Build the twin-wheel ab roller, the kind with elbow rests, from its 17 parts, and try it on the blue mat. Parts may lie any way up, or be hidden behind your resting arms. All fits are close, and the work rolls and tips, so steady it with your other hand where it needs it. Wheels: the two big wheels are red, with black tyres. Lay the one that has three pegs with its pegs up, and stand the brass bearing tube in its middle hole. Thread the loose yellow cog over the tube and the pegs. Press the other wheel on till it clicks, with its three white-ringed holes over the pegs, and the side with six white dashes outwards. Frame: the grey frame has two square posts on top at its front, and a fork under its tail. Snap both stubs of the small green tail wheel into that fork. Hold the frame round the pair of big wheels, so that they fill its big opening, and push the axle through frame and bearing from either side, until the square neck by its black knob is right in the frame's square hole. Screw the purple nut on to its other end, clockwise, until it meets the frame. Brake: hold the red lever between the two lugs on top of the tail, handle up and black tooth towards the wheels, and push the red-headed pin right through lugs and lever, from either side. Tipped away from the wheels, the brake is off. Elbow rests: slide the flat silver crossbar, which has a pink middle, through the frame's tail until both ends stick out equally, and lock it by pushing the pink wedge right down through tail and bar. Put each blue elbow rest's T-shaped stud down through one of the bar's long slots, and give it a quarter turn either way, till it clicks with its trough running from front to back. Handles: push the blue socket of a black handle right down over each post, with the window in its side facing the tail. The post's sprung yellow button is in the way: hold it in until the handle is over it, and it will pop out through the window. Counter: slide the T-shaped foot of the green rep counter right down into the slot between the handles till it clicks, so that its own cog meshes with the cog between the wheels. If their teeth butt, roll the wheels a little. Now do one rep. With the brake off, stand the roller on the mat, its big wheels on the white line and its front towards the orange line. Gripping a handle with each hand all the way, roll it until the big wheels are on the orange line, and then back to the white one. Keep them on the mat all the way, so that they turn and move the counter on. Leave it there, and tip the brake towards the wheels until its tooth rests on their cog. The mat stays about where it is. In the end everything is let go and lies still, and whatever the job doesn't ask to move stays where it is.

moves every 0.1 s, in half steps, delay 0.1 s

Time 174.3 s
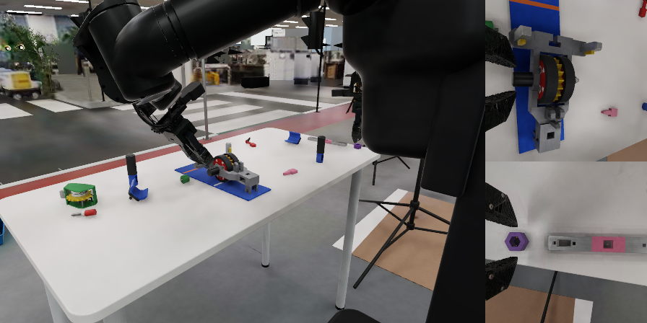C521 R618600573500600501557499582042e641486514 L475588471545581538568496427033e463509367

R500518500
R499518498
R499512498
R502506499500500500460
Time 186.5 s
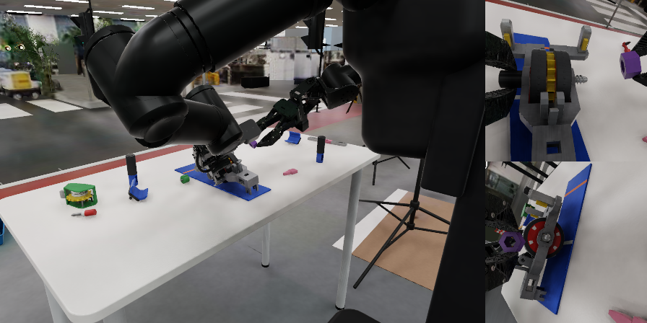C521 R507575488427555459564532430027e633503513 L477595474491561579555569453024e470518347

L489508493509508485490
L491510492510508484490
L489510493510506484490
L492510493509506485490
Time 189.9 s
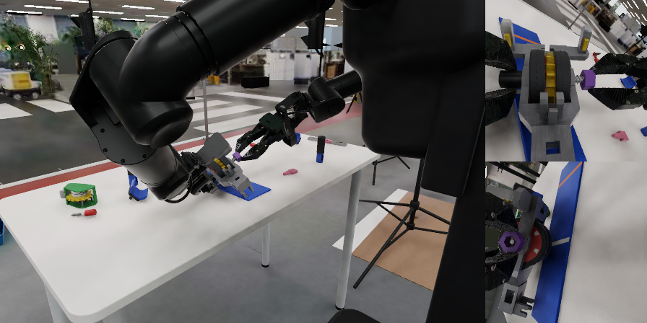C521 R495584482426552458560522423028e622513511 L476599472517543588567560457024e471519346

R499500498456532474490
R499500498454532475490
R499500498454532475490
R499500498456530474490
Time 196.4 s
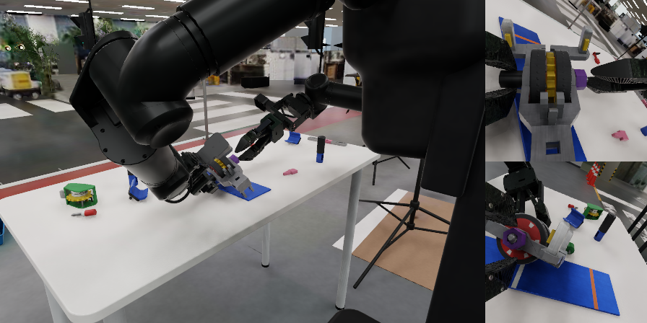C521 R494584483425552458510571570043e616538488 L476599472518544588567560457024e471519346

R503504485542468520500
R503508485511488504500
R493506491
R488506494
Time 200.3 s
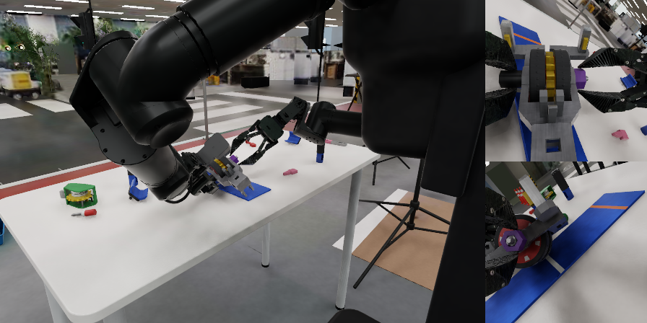C521 R492586479426553459566570473037e610549465 L476599471518544588567560457024e471519346

R500498503
R499498506
R499496506
R500498503
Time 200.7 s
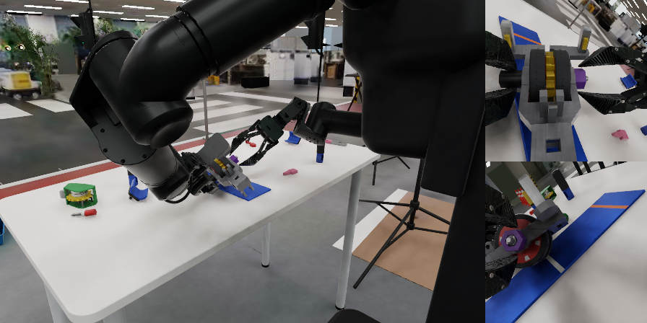C521 R492586479426553458566570472040e610549465 L476599471518544588567560457024e471519346

hold
hold
R520486512
R541470523
R552466530e560488527 L497496502495496507490
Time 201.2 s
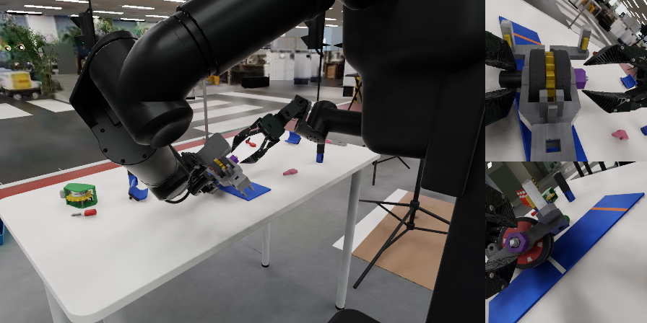C521 R495583481426552458565571472040e612549466 L476599471518544588567560457024e471519346

R554468529e563484531 L495494504488492514490
R537488514 L497490505488492517490
R512500503 L497488505488492517490
R500502497 L495488507488492517490
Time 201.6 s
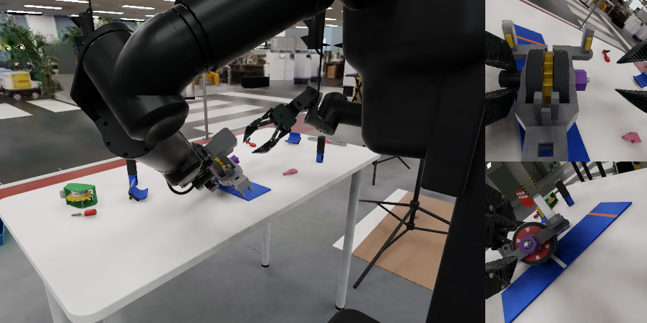C521 R502578486426552459565571472040e620547470 L475599472509551585564563456024e471517345

R500502497 L496486508488492517490
R500502497e514494512 L495486509488490517490
R500502497e516492513 L493486511490490516490
R503502498 L496488511490492516490
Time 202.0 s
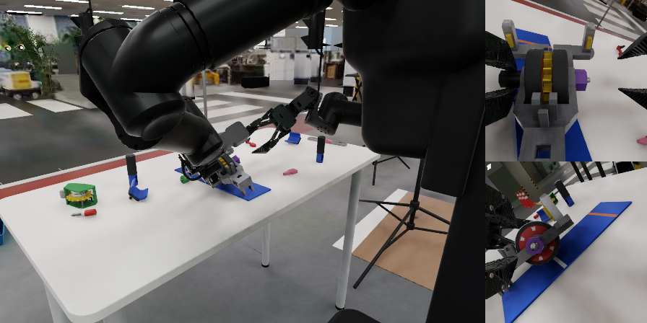C521 R502578486426552459565570472040e621546471 L475597474497559580559566454024e470517346

L494488512489492519490
L494488512489490519490
L496488511488490517490
L496488511488490517490
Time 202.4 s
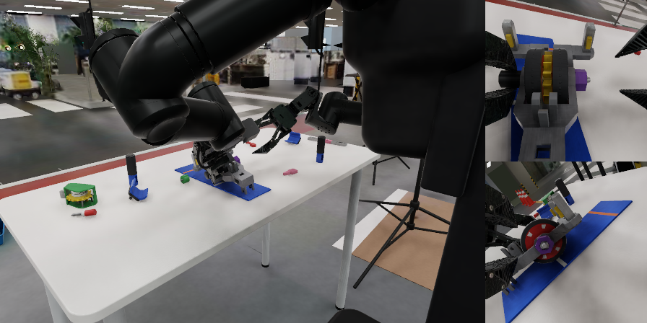C521 R503578485426553459565570472040e621546471 L475596475484565574554569452024e470519352

L494488512488490517490
L494490512488492517490
L494490512489492519490
Re509496508 L479492522494494512490
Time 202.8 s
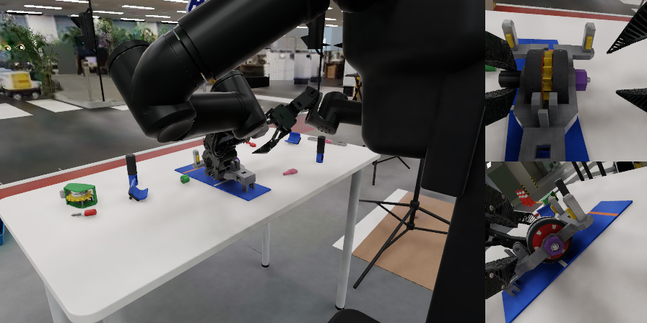C521 R503578485426553459565570472040e622546472 L475594477472569567549570449024e471522362

Re509496508 L465496533
L449496538
L449496538
L449496533
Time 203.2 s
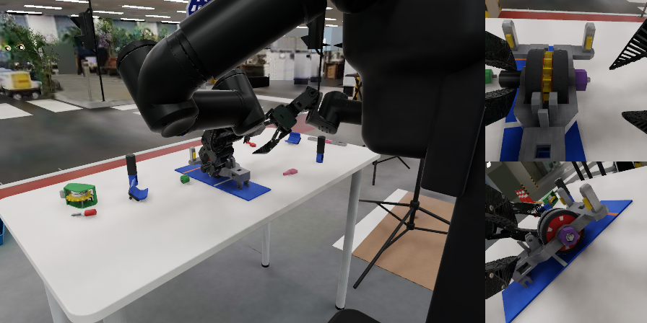C521 R503578485426553458566570472040e623545473 L470594484469569566548571448024e471522369

L453496527
L459496522
L470496511
L473496508
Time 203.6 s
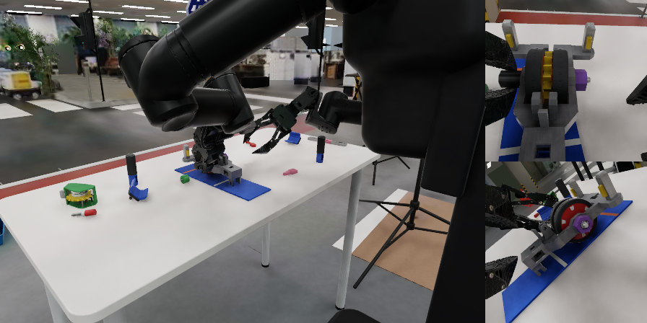C521 R503578485426553458565570472040e622545473 L465594489469569566547571448024e470520372

L475496510
L473496511
L475496510
L473496508
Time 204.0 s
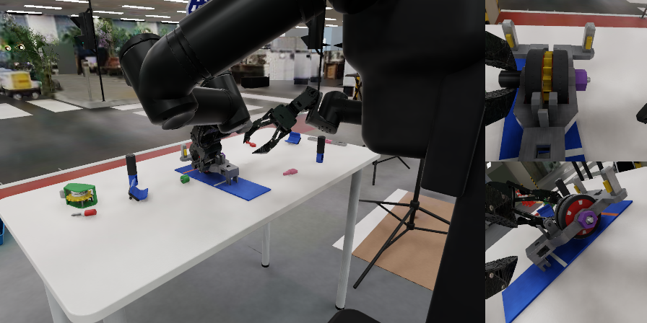C521 R503578485426553459565570472040e623545473 L463594491469569566547571448024e470520374

L473496508
L475496507
L480496503
L483496501
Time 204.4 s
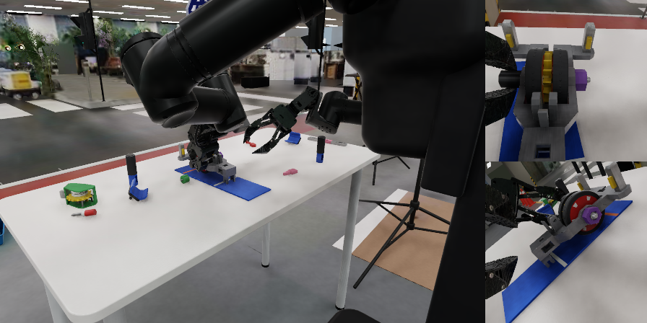C521 R503578485426553459565570472040e623545473 L461594493469569566547571448024e470520375

L484496500
L486496498e502504493
L486496498e502504493
L487496500
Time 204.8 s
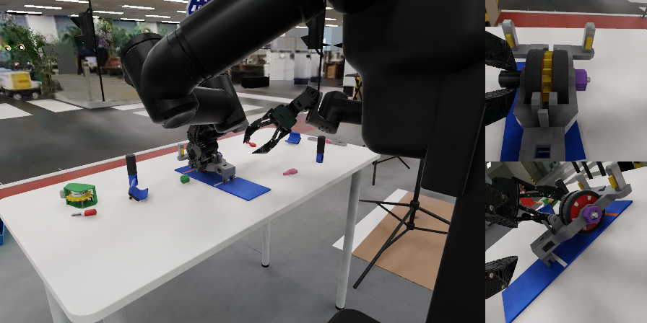C521 R503578485426553459565570472040e623545473 L460594493469569565547571448024e470520375

L489496499
L492496499
L494496499
hold
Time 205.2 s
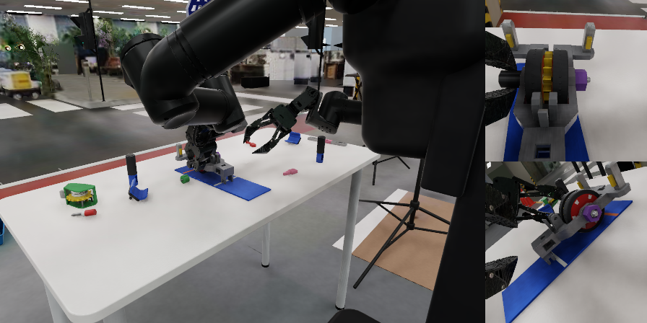C521 R503578485426553459565570472040e623545473 L459594492468569565548571448024e470520374

hold
hold
L502498503
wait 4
L501500502500500500514
L500500500500500500511
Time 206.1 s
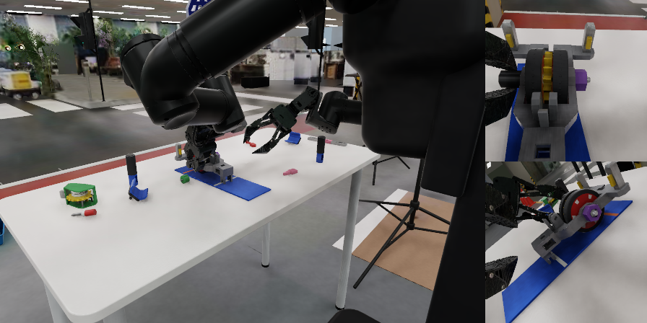C521 R503578485426553459565570472040e623545473 L458594492468569565548571448024e470520374

L500500500500500500509
L502506496
L513484474496502498500
L524460453493502501500
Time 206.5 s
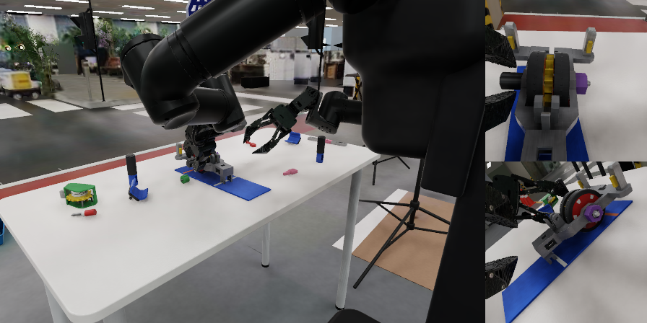C521 R503578485426553459565570472040e623545473 L458593492468569565548571448033e470519374

L519460454485506507522
L517474463477512510522
L503490465475514510517
L493498462475514510507
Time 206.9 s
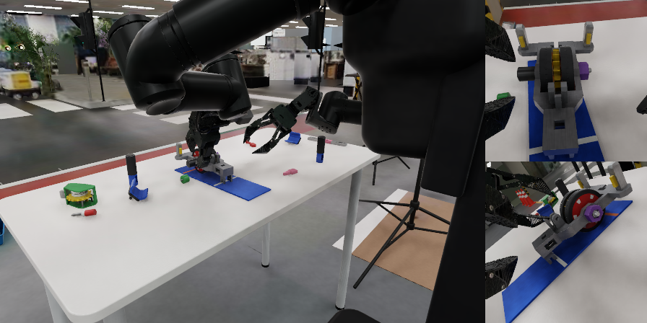C521 R503578485426553459565570472040e623545473 L462587483468575558542566437051e465512373

L493502475469544532500
L497500492464576551500
L490504490462588561500
L484502490461586564500
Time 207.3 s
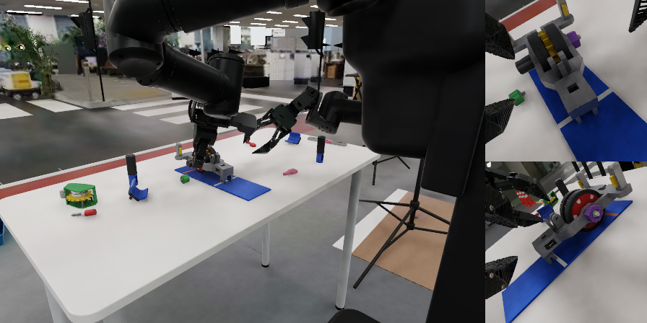C521 R503578485426553459565570472040e623545473 L463587481470579553496555417055e460498377

L484502490460586562500
L485500494462586561500
L473506483468554541500e503446526
L474516474474522518500e503474513
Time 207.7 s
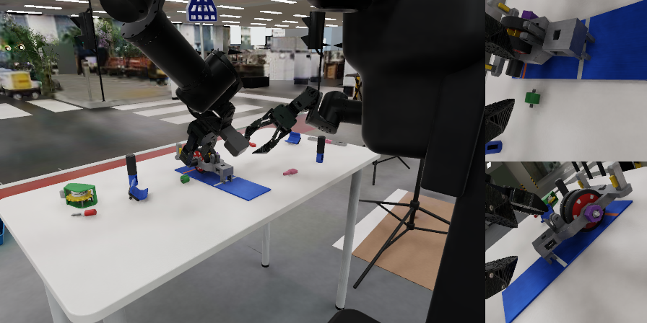C521 R503578485426553459565570472040e623545473 L462587479469580552431519430055e459481384

L481516479482508507500
L487512493487506503500
L489514499490504503500
L490514503492504503500
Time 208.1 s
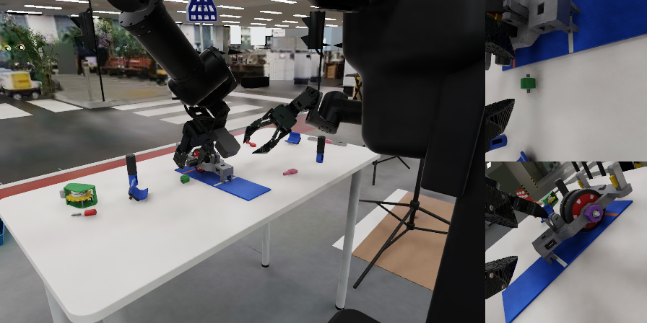C521 R503578485426553459565570472040e623545473 L459590477468584544425506434055e460478387

L492516499491504502500
L492518499491504502500
L493516501491504502500
L494512499494502502500
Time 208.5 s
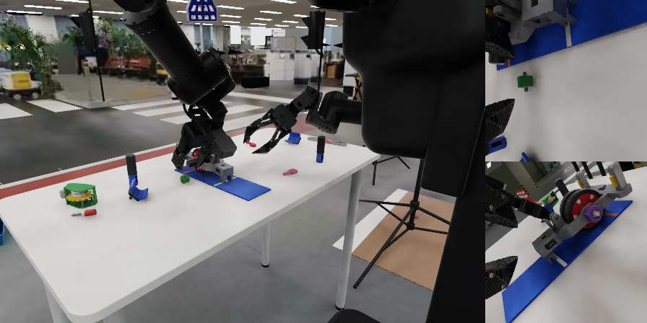C521 R503578485426553459565570472040e623545473 L458593477469586540423501437055e461477390

L496506498
L498504494
L498504494
L498504497
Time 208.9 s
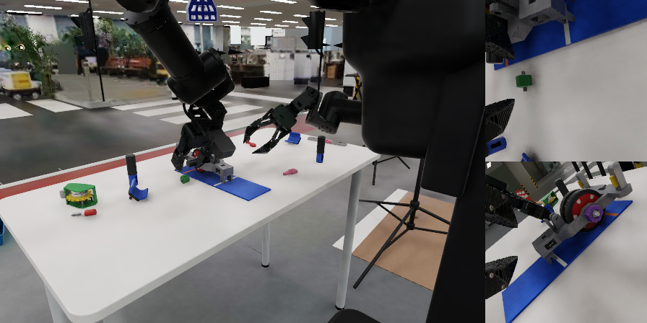C521 R503578485426553459565570472040e623545473 L458594477468586539422500437055e461478392

L498502497
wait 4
L495516504500502500500
L491526507
L492530506499504498500
L497518505
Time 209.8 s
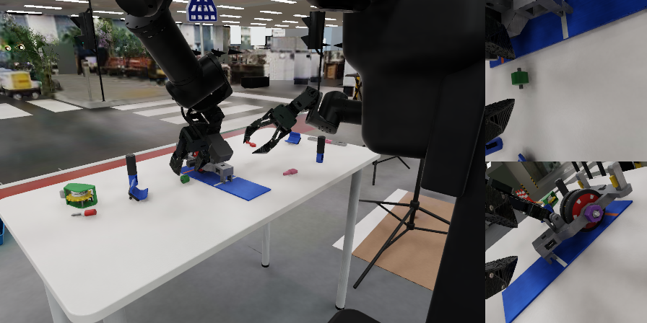C521 R503578485426553459565570472040e623545473 L456597478469586539422500438055e462479393

L495514507
L496514508
L498516507
L498514507
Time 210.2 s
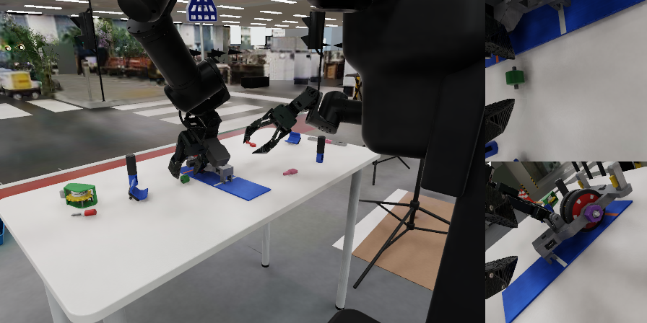C521 R503578485426553459565570472040e623545473 L455600479469587539421500438055e463481394

L498514507
L498514507
L499512506
L501506502500500500460
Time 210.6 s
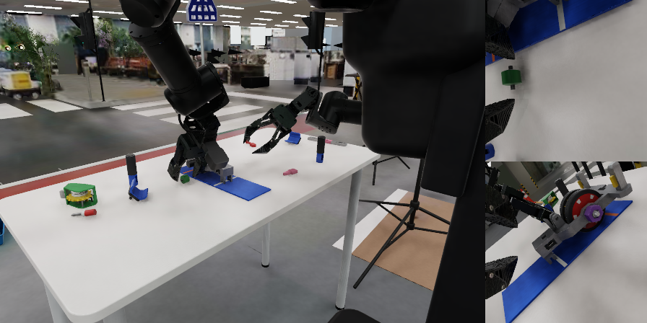C521 R503578485426553459565570472040e623545473 L454602480469587540421500439055e463483396

L501502502500500500460
L501500502500500500460
L503500500500500500467
L503502500500500500467
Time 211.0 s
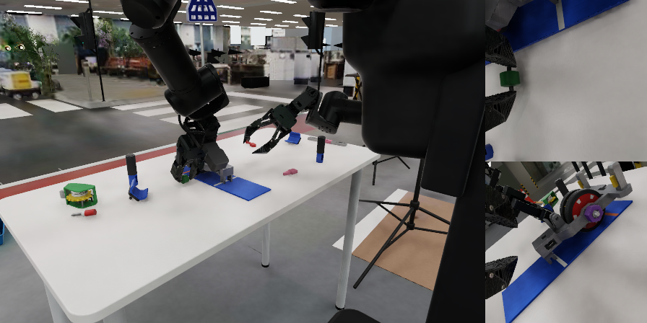C521 R503578485426553459565570472040e623545473 L454603480469587539421500438034e463483396

L503502500500500500467
hold
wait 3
L502492493
L503484488
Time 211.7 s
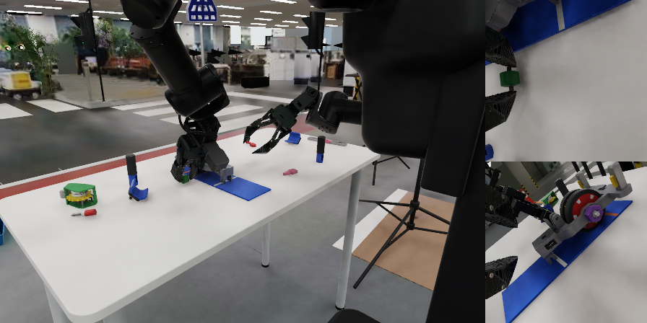C521 R503578485426553459565570472040e623545473 L455603480469587539421500438034e463483396

L504482469
L502482460
L501490466
L500494474
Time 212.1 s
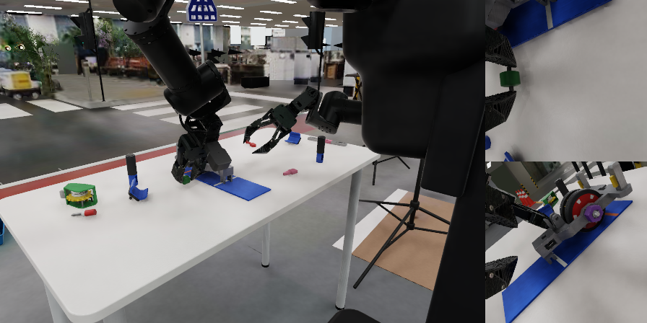C521 R503578485426553459565570472040e623545473 L456601474469587539421500439034e461481391

L498496476
L500500474
L499500480
L499498486
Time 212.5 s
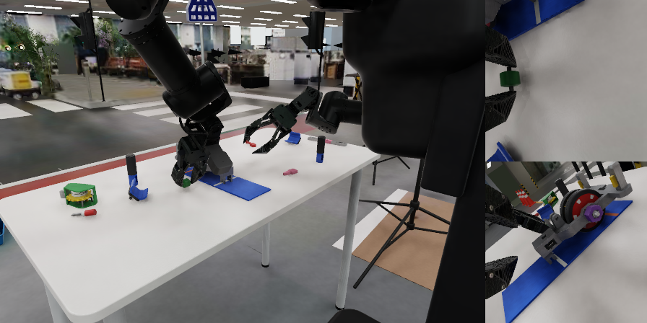C521 R503578485426553459565570472040e623545473 L457601469469587539421500439034e460481388

L497498487
L497496492
L496500495
L495506497
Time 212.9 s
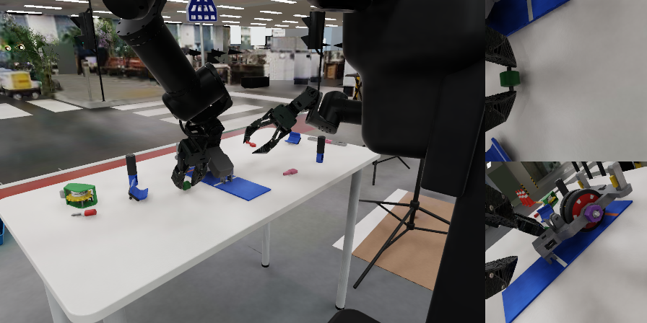C521 R503578485426553459565570472040e623545473 L458602466469587539421500439034e459481386

L495508497
L496504498
L496500498
L496500498
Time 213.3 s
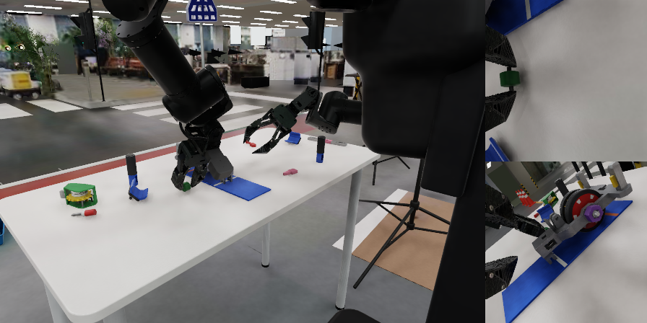C521 R503578485426553459565570472040e623545473 L458603466469587540421500439034e459482386

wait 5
L500500500500500500521
L500500500500500500521
L500500500500500500518
L502498503500500500509
L514466489500494500500
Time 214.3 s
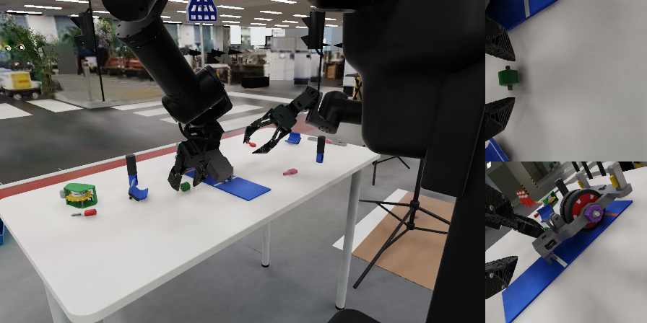C521 R503578485426553459565570472040e623545473 L457603465469587539421500439051e459481385

L526432474500488500500
L524444488503480500494
L513474507503472500494
L512496508502482499495
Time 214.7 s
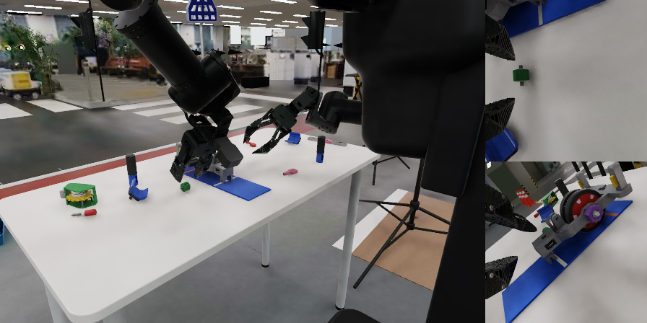C521 R503578485426553459565570472040e623545473 L459595461463586535430499429051e458478382

L513498507
L506498501
L504498502
hold
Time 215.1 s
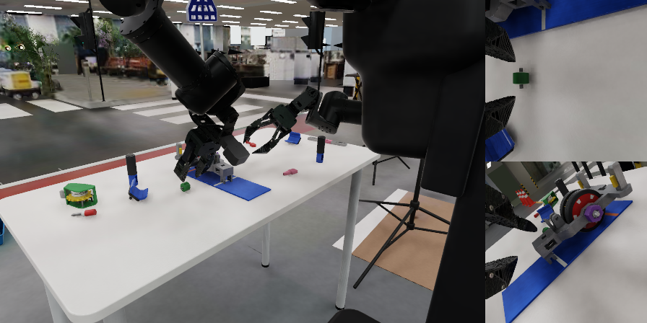C521 R503578485426553459565570472040e623545473 L461595462462586533433499426048e459480383

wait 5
L495514507500496500500
L490524510500492500500
L490528510499492498500
L495516507
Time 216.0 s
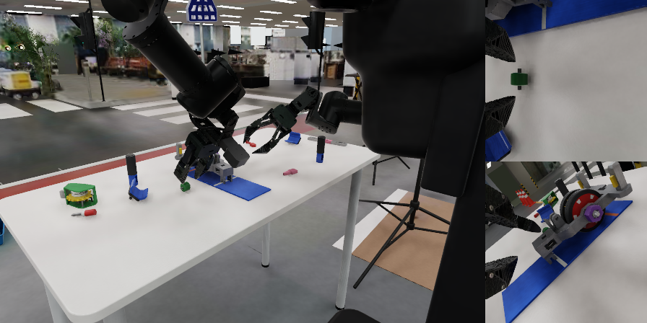C521 R503578485426553459565570472040e623545473 L460597463461586532436500423048e459482385

L495512507
L494514505
L492516503
L494516505
